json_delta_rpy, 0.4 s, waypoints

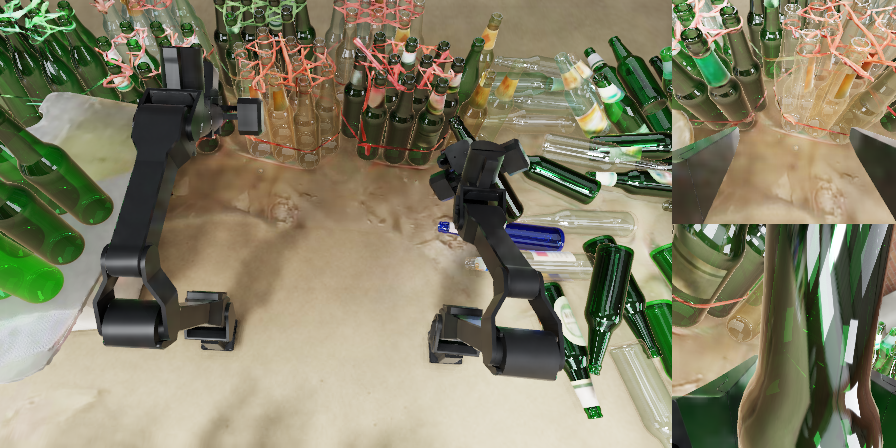R 369 -293 170, 87 -31 -39, 5 -73 68, 52. L 354 234 281, 75 1 -67, 2 -100 0, 85. Camera -174 -3 853, 47 1 -88, 5 -100 2

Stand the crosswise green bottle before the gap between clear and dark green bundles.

{"right": {"position": {"x": 0.9, "y": 6.3, "z": 10.8}, "rotation": {"roll": 3.5, "pitch": -7.3, "yaw": 0.0}, "grip": 0.44}, "left": {"position": {"x": 0.0, "y": -0.1, "z": -0.3}, "rotation": {"roll": 0.0, "pitch": -0.2, "yaw": -0.1}}}
